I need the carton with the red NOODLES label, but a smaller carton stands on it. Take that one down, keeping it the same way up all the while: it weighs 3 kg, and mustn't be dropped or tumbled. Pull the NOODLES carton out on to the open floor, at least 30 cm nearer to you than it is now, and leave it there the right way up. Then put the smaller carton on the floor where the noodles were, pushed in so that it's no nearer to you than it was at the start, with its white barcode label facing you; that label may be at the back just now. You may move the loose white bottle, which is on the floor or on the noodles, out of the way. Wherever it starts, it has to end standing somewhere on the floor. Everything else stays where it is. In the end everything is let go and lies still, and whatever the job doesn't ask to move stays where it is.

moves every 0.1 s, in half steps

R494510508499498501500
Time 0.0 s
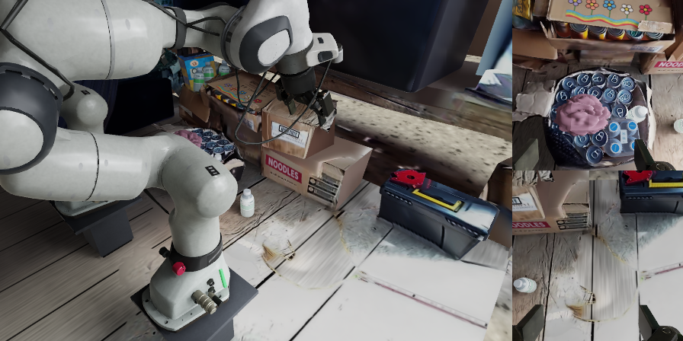C535 R535591435529590533573501431088e420539339 L411586551533587536574499432088e323541427

R489520515
R475546538496492501500
R461566559494488502500
R445594583491482505500
R436610600490480509500
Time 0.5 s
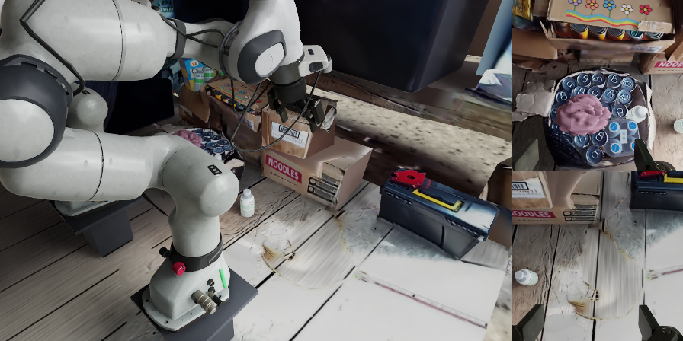C535 R529601442527591531578499437088e424537339 L411586551533587536574499432088e323541427

R431620606488480511500
R430624610488480511500
R430626610488482511500
R431628609487482512500
R431628609487482512500
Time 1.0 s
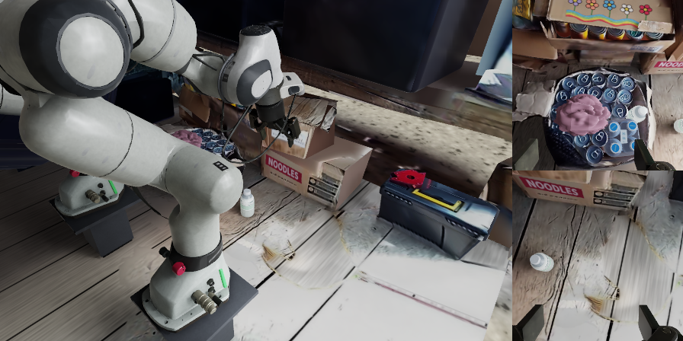C535 R516623460519594528586497449088e440523349 L411586551533587536574499432088e323541427

R432628611487482512500
R432628613485482510500
R431626618484482512500
R430628620485482513500
R430630623485482513500
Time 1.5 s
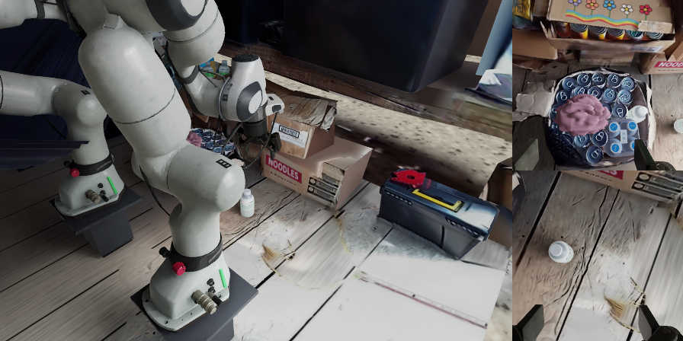C535 R503646477512597521593497463088e458513377 L411586551533587536574499432088e323541427

R434632622487482512500
R436634618485482510500
R447636606490486509500
R457636597491488508500
R474640576495494507500
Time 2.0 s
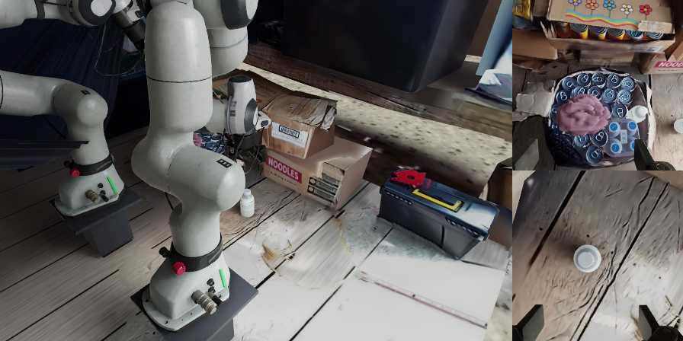C535 R492669494505599515597499474088e475518409 L411586551533587536574499432088e323541427

R488640559496498504500
R499632544
R504620534
R504590529
R504566526
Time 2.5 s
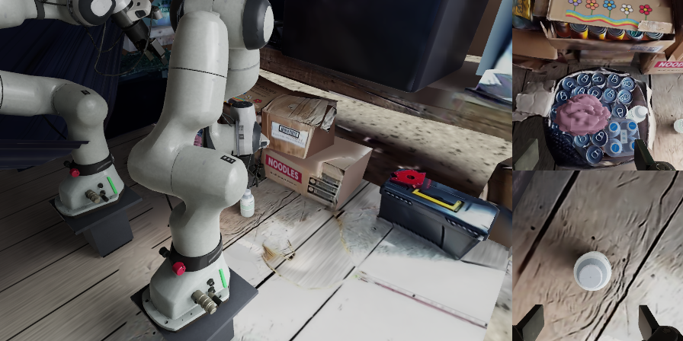C535 R491690499503599513597501475088e482530430 L411586551533587536574499432088e323541427

R504534520
R505514517
R503500513
R504496510
R501496507
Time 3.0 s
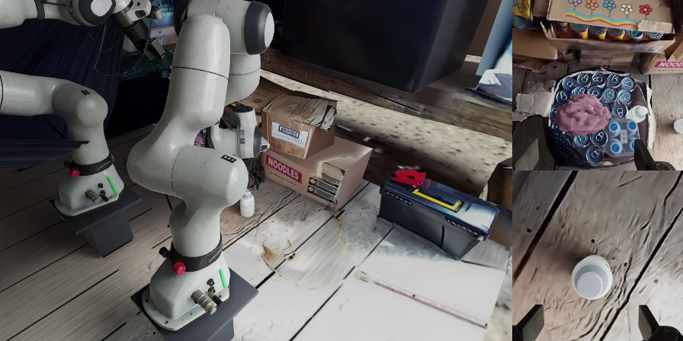C535 R492695500503599513597501475088e483534434 L411586551533587536574499432088e323541427

R501498507
R501498504
R501498504
hold
hold
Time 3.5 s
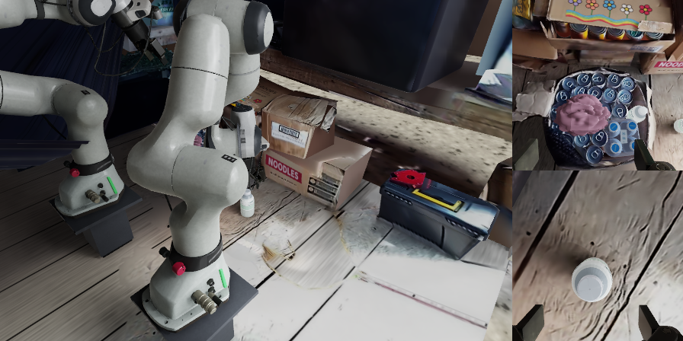C535 R492694501504599514597500474088e483534434 L411586551533587536574499432088e323541427

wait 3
R500508500
R500516503
R501536507
R499556511
R499578517
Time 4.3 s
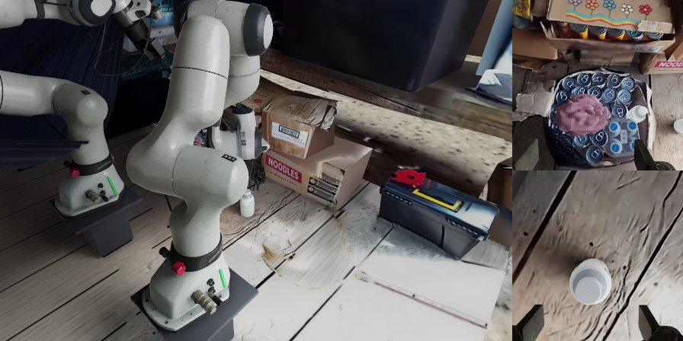C535 R492697502504599514597500474088e483536437 L411586551533587536574499432088e323541427

R499592520
R500594521
R502590520
R503574519
R503562516
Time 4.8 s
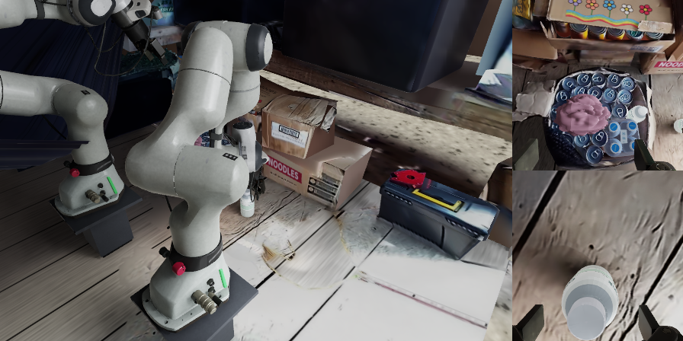C535 R492712504504599513597500475088e483548446 L411586551533587536574499432088e323541427

R503542513
R504528510
R502516506501500501460
R501508504501500501460
R501504501501500501460
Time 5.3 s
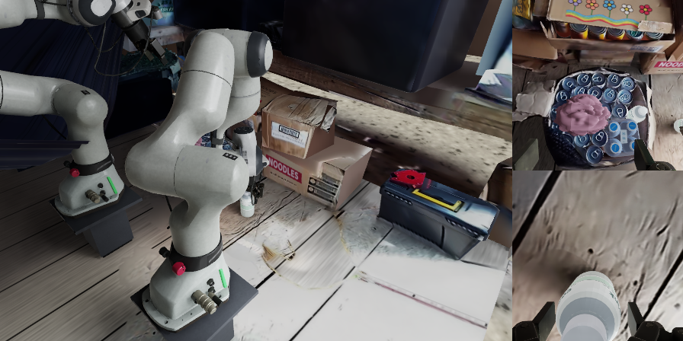C535 R492716505504599514597500475065e483552449 L411586551533587536574499432088e323541427

R501504501501500501460
R501504499500500500460
R501506499500500500460
R501506499500500500460
R501506499
R501506499
R501506499
R501506499
R501506499
R501506499
R501500499
R501494499
R504472496
R507452493
R513428488
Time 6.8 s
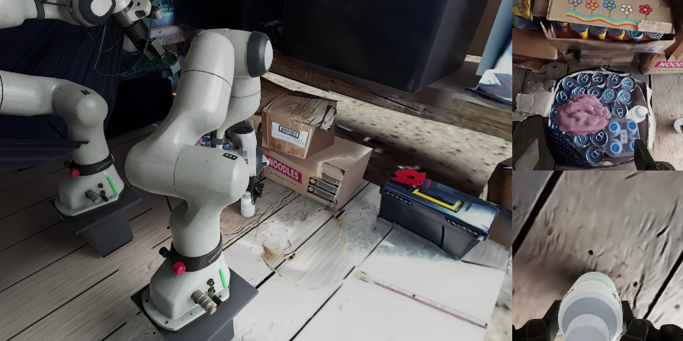C535 R493715506504599514597500475058e484551448 L411586551533587536574499432088e323541427

R517404483
R516402475
R510408469
R502430469
R496450471
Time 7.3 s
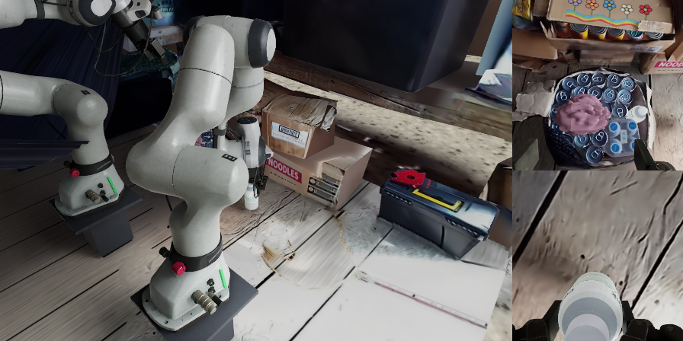C535 R496706506504599515596500473058e485544443 L411586551533587536574499432088e323541427

R492464475
R490472480
R493472483
R497472487
R501474492
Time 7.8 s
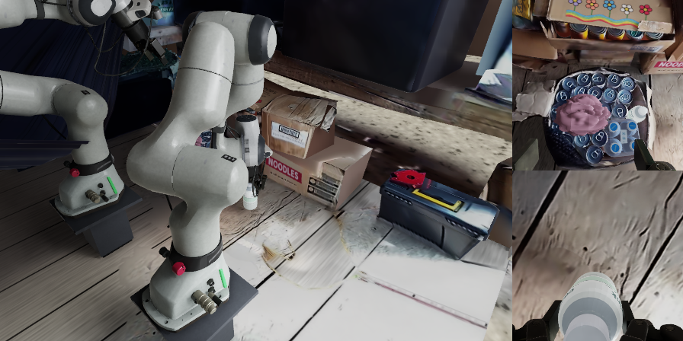C535 R495703503503599514597500475058e485541440 L411586551533587536574499432088e323541427

R502482496
R500492497
hold
R497508503
R498510504
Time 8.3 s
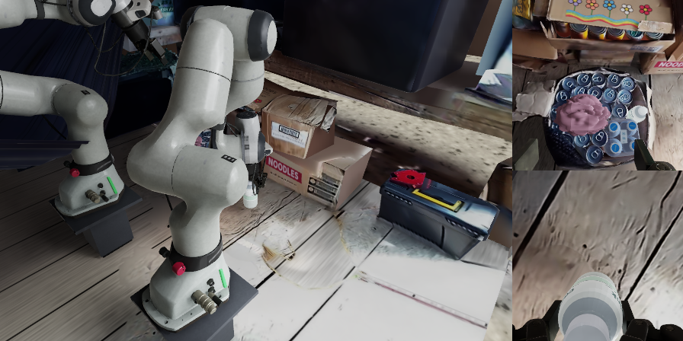C535 R495700502504599514597500475058e485539438 L411586551533587536574499432088e323541427

R500508506
R500508506
R500508506
R500508506
R500508506
R501506507
R502506509
R501504510
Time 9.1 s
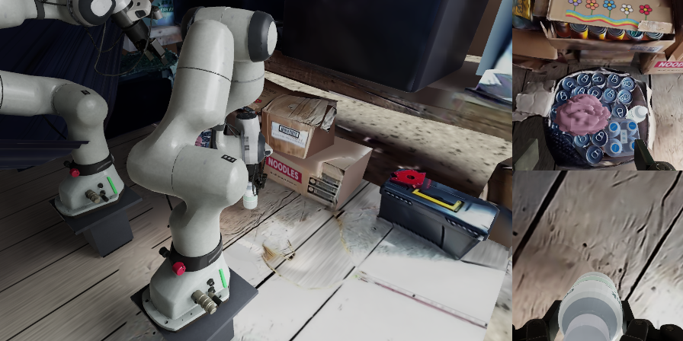C535 R495701502503599513597500475058e485539439 L411586551533587536574499432088e323541427

R501502507
R500500506
hold
hold
hold
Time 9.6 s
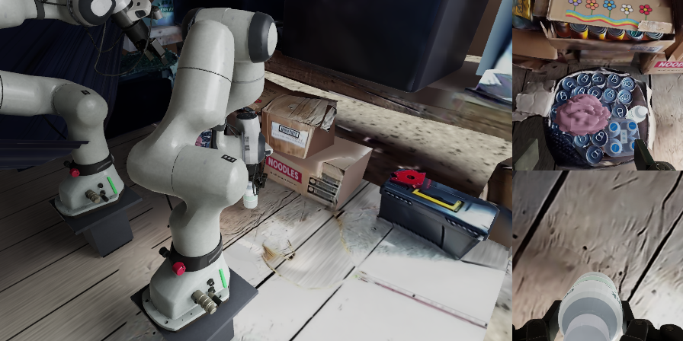C535 R495701503503599514597500475058e485540439 L411586551533587536574499432088e323541427

hold
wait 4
R512498487500504500490
R521498476500508500490
R549496446500518500490
R569492418500526500490
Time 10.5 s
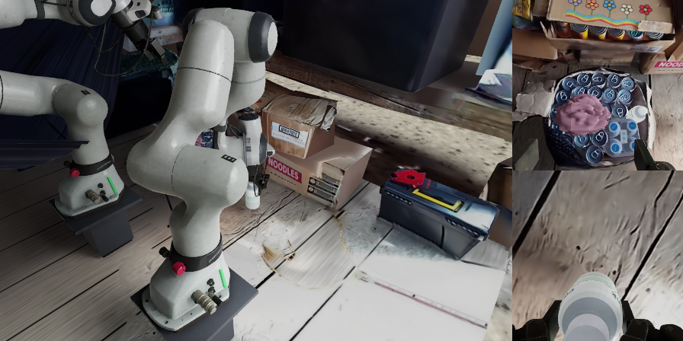C535 R499702501505599514596499472058e486540438 L411586551533587536574499432088e323541427

R593488385500536503490
R610480362500542503490
R618472350500546503490
R620464346501548501490
R616462347501548501490
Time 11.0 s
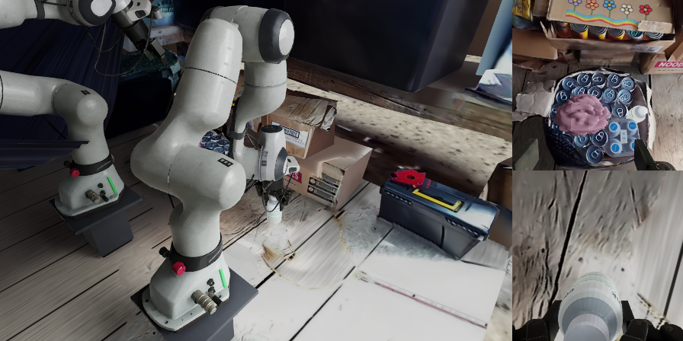C535 R519703481508599512587499451058e495538433 L411586551533587536574499432088e323541427

R613462350501548501490
R610464352501546501490
R610464352501546501490
R608468351501544501490
R604470349501544501490
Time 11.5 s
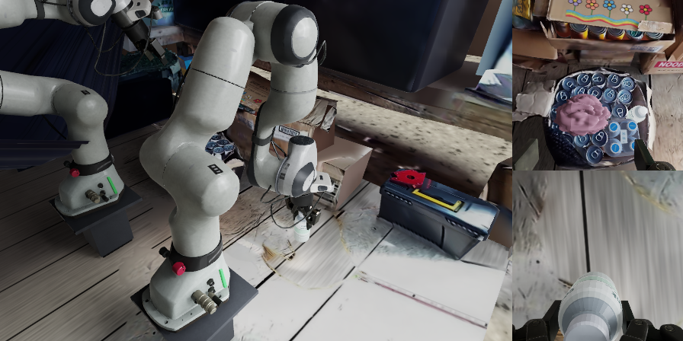C535 R542700454511599509567500426058e507535419 L411586551533587536574499432088e323541427

R589478344501544501490
R574486339501546501490
R553494333501546501490
R543502328501546501490
R536508324501548501490
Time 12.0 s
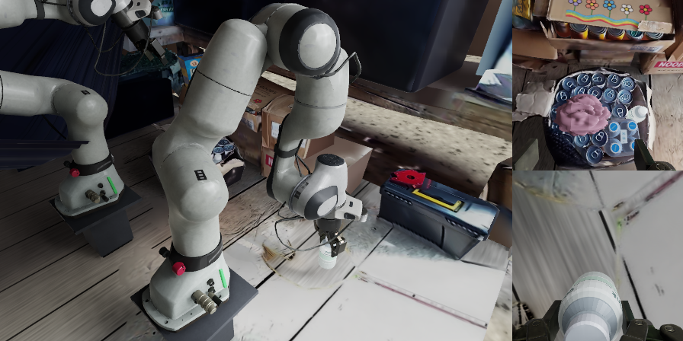C535 R560700421513599505538499408058e517534402 L411586551533587536574499432088e323541427

R535514322503548500490
R535520322503548500490
R536526324503548500490
R538530325501548501490
R544530330501546501490
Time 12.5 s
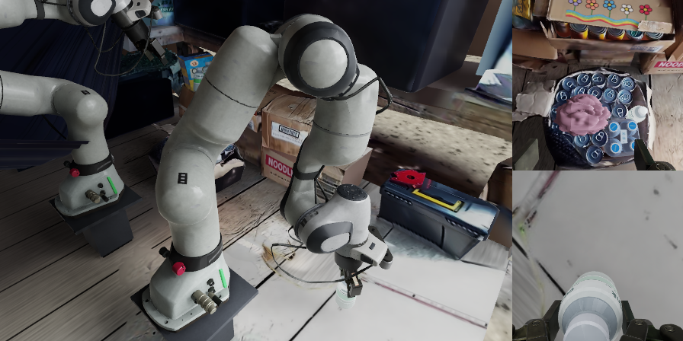C535 R568703387514599500506500400058e524537385 L411586551533587536574499432088e323541427

R546540344503540500490
R544548357503534500490
R535562386503522503490
R530572410503512503490
R521572442
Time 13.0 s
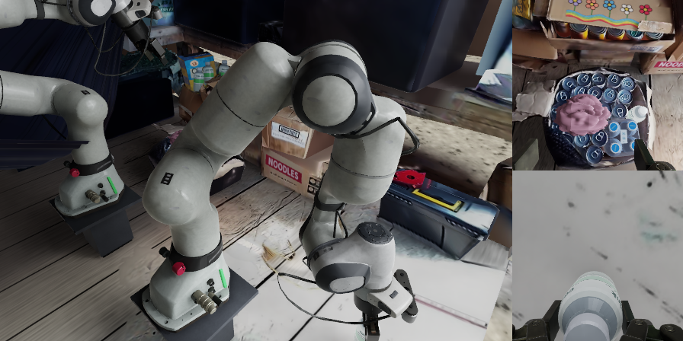C535 R575711361515599497485499401058e530545369 L411586551533587536574499432088e323541427

R515570463
R509558484
R507548496504494502490
R505536503503494500490
R504528504504494499490
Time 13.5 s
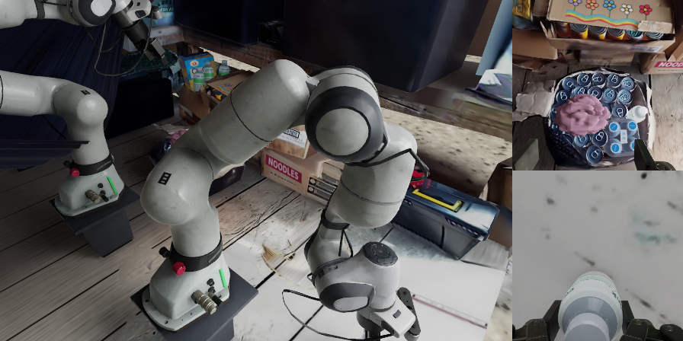C535 R576720357514599497485499401058e535553366 L411586551533587536574499432088e323541427

R503518503
R500518503
R500518503503496500531
R498518504503496500531
R498518504503496500531
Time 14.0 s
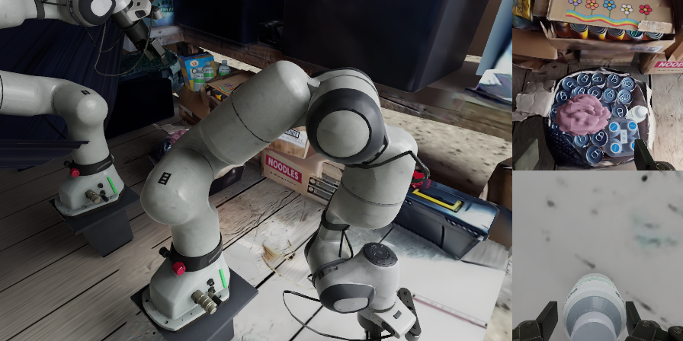C535 R577720357514599497485499401072e535554366 L411586551533587536574499432088e323541427

R497518503503496500522
R496514504503496500510
R496510501
R497506500
hold
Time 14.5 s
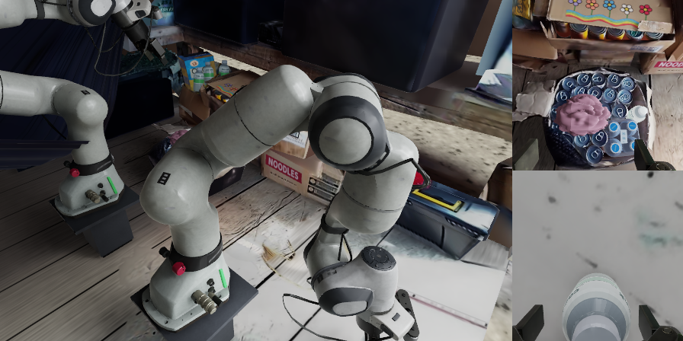C535 R577723358514599498486500401088e536556365 L411586551533587536574499432088e323541427

hold
hold
hold
R500498503
R500498503
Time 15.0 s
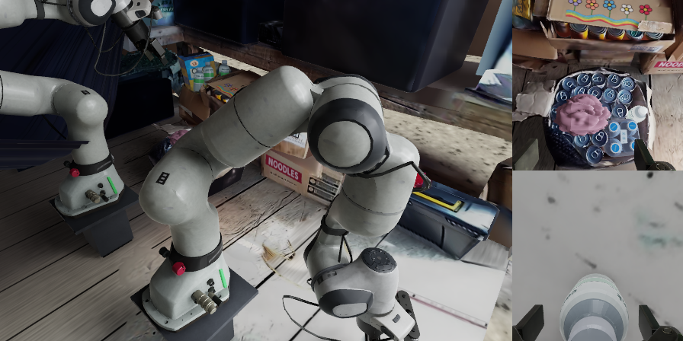C535 R577723357514599499487501401088e536556364 L411586551533587536574499432088e323541427

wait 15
R497498497
R497498497
R497498497
hold
hold
hold
hold
hold
hold
hold
hold
hold
R496488501 L506502500501504501500
R496478501 L510502502503508503500
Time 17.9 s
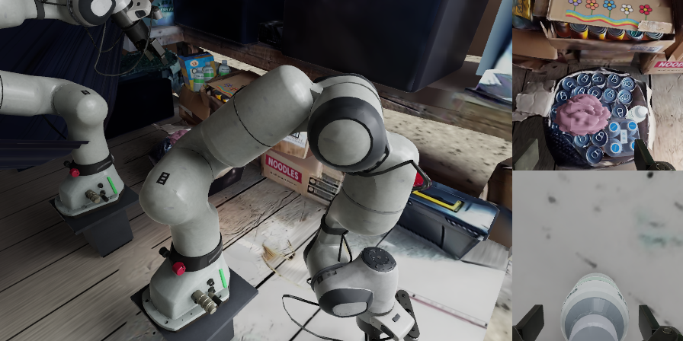C535 R577722357514599499487501401088e535555364 L411586551533587536573500432088e323541428

R493452501 L527506506505520506500
R490430501 L541510510508530509500
R487402506 L560518514509542513500
R485384510501500504500 L573524519510550515500
R494376527504502507500 L589528525512558519483
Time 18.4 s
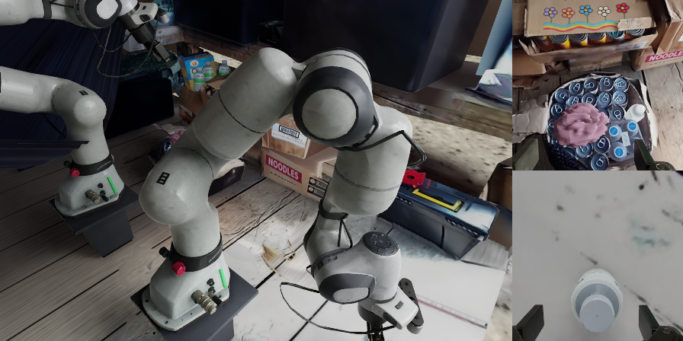C535 R576710358514599498486500401088e528544365 L419588551536587533558507419087e322536434

R503374543508504509500 L600530532514562522483
R517384565512506511500 L613528537516566524465
R528394577515508514500 L621530543515570526480
R535414597517512517490 L619528544514568525470
R541430616520514520490 L618528545514564525485
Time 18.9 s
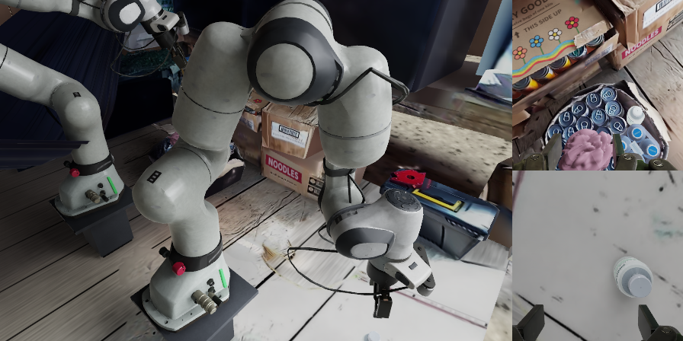C535 R578691370507600503482504402087e513529365 L436593554539588527523519405051e326524452

R550448638523516523479 L609526545514556522482
R556462654525518526488 L602524543516552521493
R561470662528518526476 L597522540514550519488
R563474668530520527488 L593520538516548518494
R569480674532520527476 L593518538515548516488
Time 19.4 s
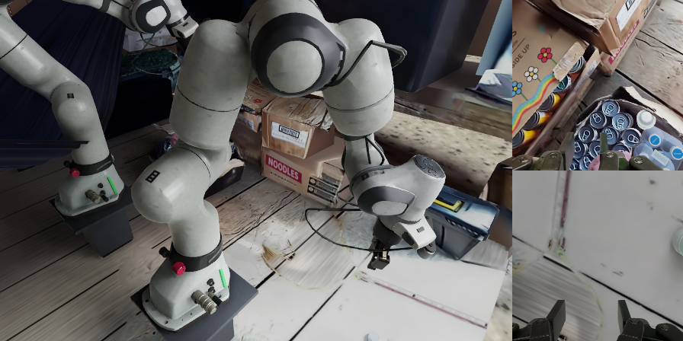C535 R582681397492599515471512405053e511527370 L454599558537591521488527404027e340515470

R571484680534522529488 L594520537515548516493
R572486684534522529476 L596520536515548516488
R574486686534522529488 L598522536513548515494
R574486686535522530476 L600522534513546515488
R575484687535522530487 L601522533510546515493
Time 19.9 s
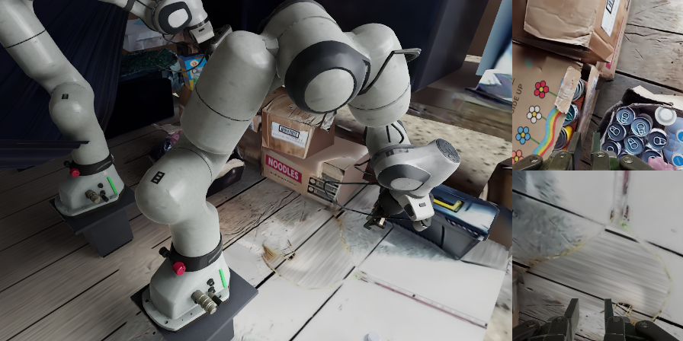C535 R588676432476591533456520413021e522535374 L471603563534592518455533417011e356512481

R577484683536522529478 L606526535511544512489
R578486679536522529490 L610528536509542510495
R578498666536522529486 L619538547510534502493
R578510655534522529495 L628548557512526495500
R581528640532522527495 L639562572512516487500
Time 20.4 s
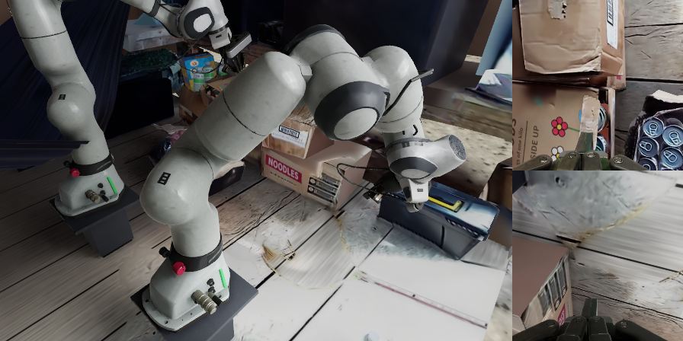C535 R595674461466580549443524421000e533548380 L489609569536592517437537432001e376514488

R583540630532522527500 L645576583512510481500
R580552624530520524500 L644588584511506479500
R579558622527518521500 L641596584510502481500
R572562615522516515500 L623600573507502486500
R564562609519514512500 L608598565505500490500
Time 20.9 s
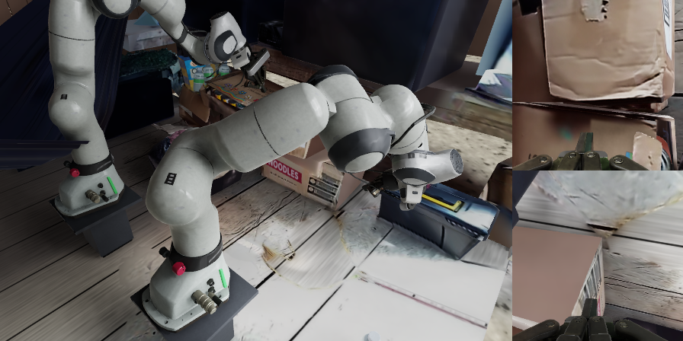C535 R601682483461570560434524429000e542568387 L511626580546586521439548436001e400524495

R557554586515512508500 L583580552502500493500
R551546564512510505500 L566562541
R547532538510508502500 L546538528
R545522521510508502500 L534520520
R541512507508508503500 L523504514
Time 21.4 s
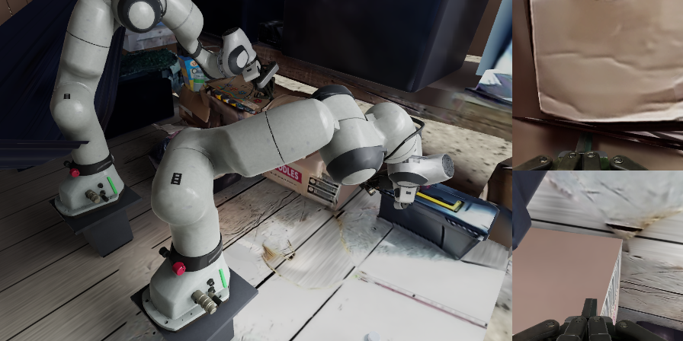C535 R604689494461568562433525430000e544579395 L520637585547586521440549436001e411533501

R540508500508508503500 L516498509
R537508497507508502500 L512496508
R534508496507508502500 L511496506
R530508498507508502500 L509498508
R530508498507506502500 L511498506
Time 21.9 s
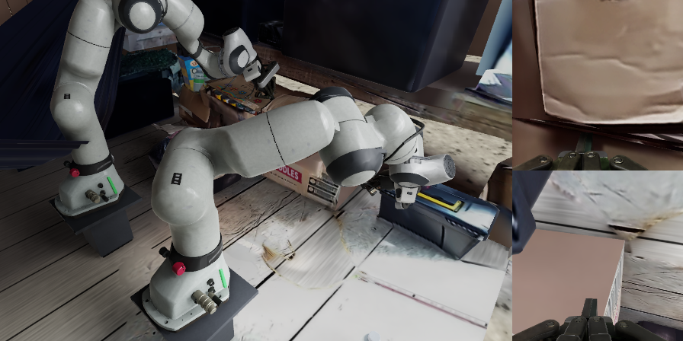C535 R605689494461568562433525430000e544580395 L521637586547585521440549436001e411533502

R530508498507506502500 L508500506
R527504497506506500500 L507502505
R521498500506504500500 L505502503
R513494499 L503502503
R506490500
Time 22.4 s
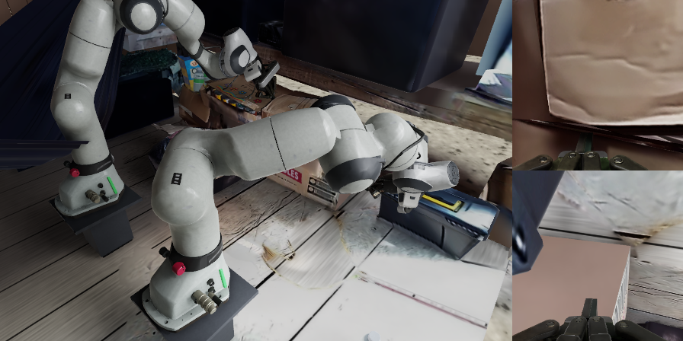C535 R608691494462566565430525433000e545585395 L522637587549585521441550437001e412534503

R500490500
R496492501
R493496501
R494496500
R495498497
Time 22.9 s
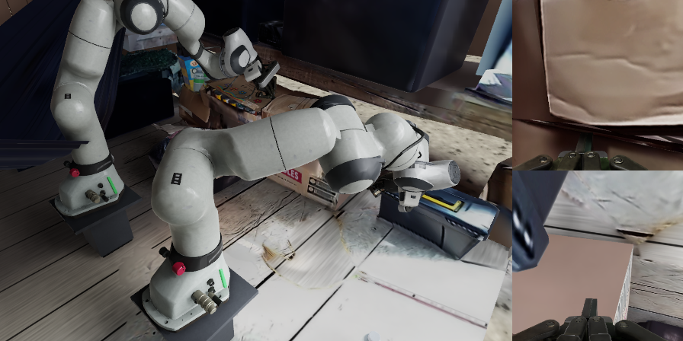C535 R609690494462565566430526434000e545585395 L522637587549585521441550437001e412534503

R495500497
R495500497
R495500497
R495500497
R496500498
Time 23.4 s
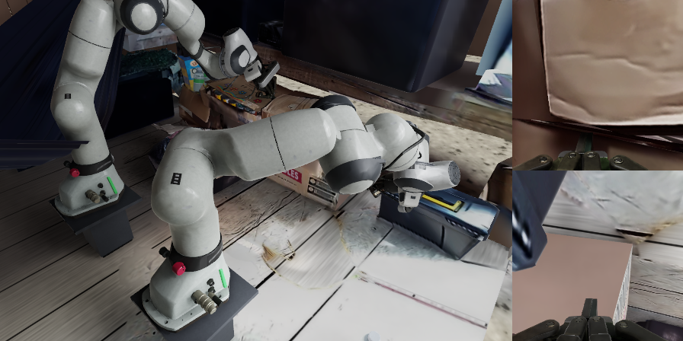C535 R608690494462565566430527433000e545585394 L522637587549585521441550437001e412534503

hold
hold
hold
hold
hold
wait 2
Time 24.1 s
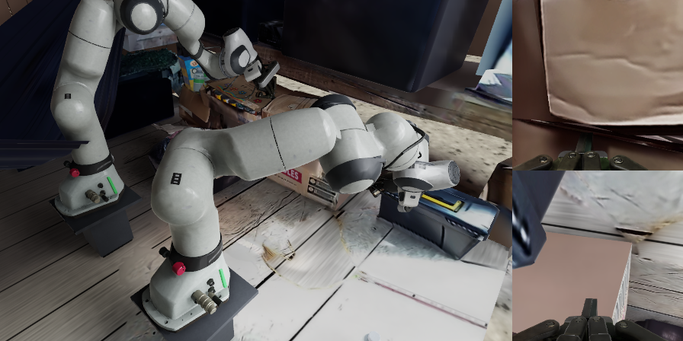C535 R608689494461565566431527433000e545585394 L522637587549585521441550437001e412534503

hold
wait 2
L500500494
L501502492
L505504485
L508506479
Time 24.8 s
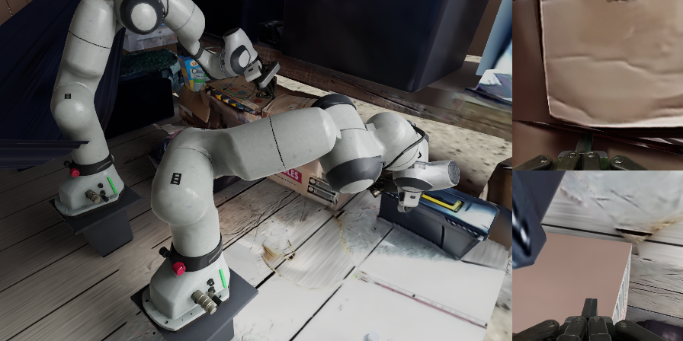C535 R608690494462565566430527433000e545585394 L523637586549585521441550437001e412534503

L516508473
L519508467
L525508462499498499500
L531506454
L542506442496500498500
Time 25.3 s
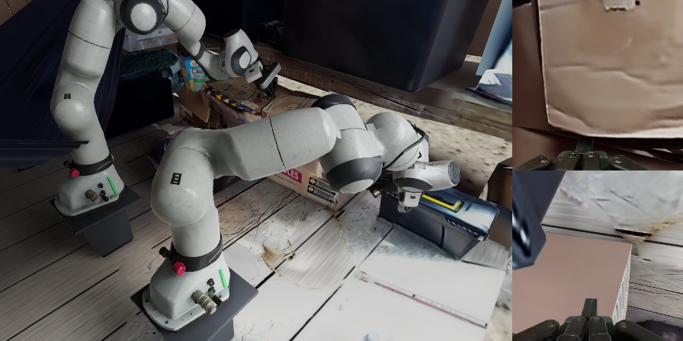C535 R608690494462565566430527433000e545585394 L523637585549584522441551437001e412534502

L552506430
L565504416494502500500
L577504403493502498500
L587506391493502498500
L595506381493502498500e533514462
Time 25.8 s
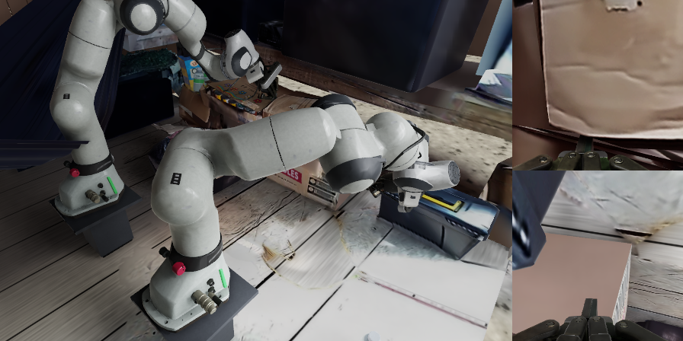C535 R608690494462565566430527433000e545585394 L525637583549584522443551436001e413534501

L595510384493502498500
L602510377496504498500e536518460
L599512380496504498500
L592512389496506498500
L588514398494504500500
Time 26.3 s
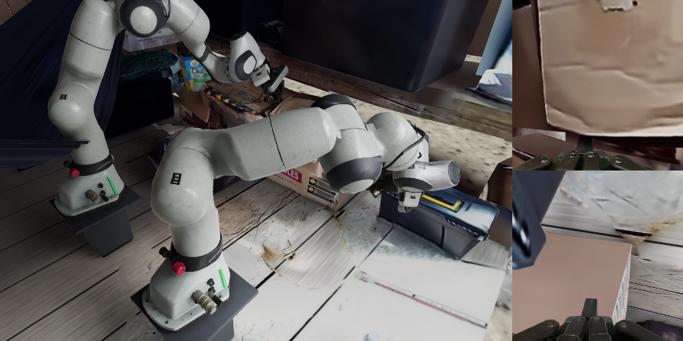C535 R608690494462565566430527433000e545585394 L531637576550584522444551435001e415535497

L587512405
L597514395496500501500e543528462
L609514385
L602514391
L600512393497504500500
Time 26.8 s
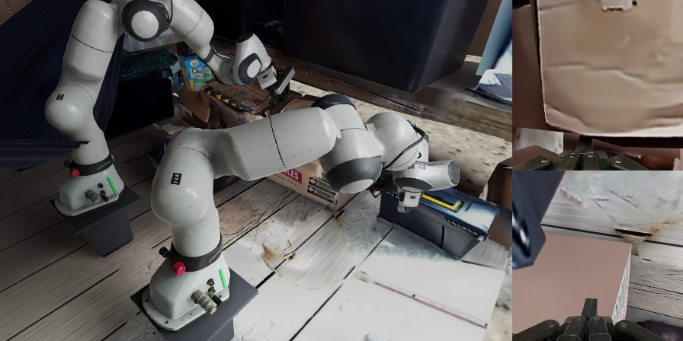C535 R608690494462565566430527433000e545585394 L537637569550584523446551433001e418536494

L589510405
L583512413
L574512421499502501500e534528470
L570514428
L551518449500502503500
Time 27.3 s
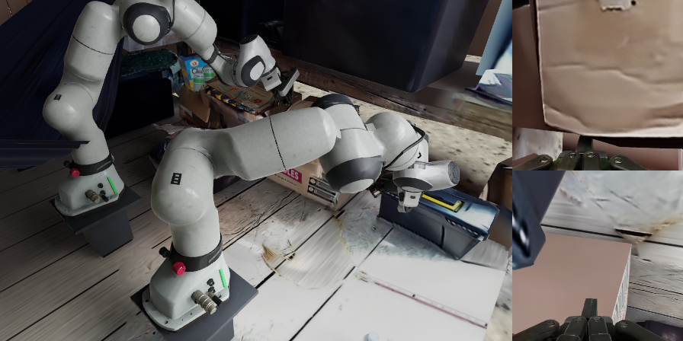C535 R608690494462565566430527433000e545584394 L540638566550583524447551433001e420537492

L530520471501502504500
L516534488
L505550503500502500500
L505570509499506496500
L506578513499506493500
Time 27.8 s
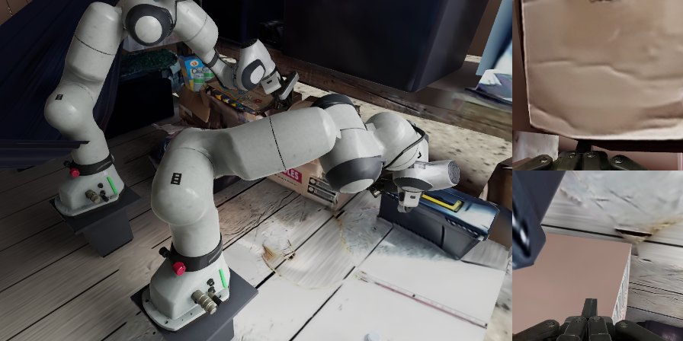C535 R608690494462565566430527433000e545584394 L540643566551583523446551433001e420539495

L505576514498506491500
L506564513498504491500
L508550509499504493500
L511538506499504493500
L512530505499504493500
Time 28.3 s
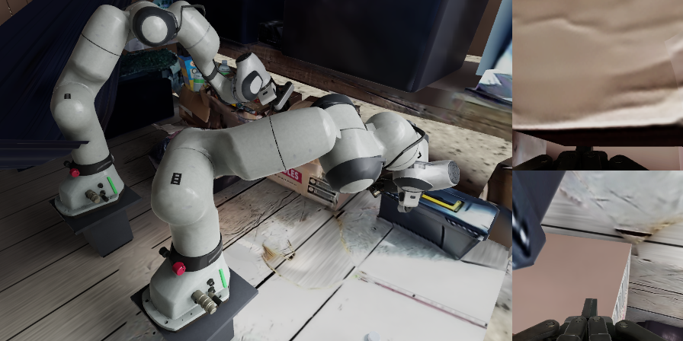C535 R608690494462565566430527433000e545584394 L539653568555581520446553434001e421543503

L514528504499504493500
L514526504
L512526505
L515526505499502496500
L517524504e504524529
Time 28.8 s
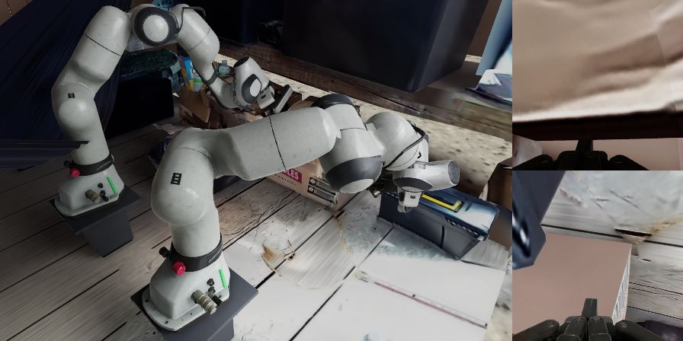C535 R608690494462565566430527433000e545584394 L539656568557580519446554435001e420545507

L517518504
L514514507
L512510505
L514508504
L500500500500500500500
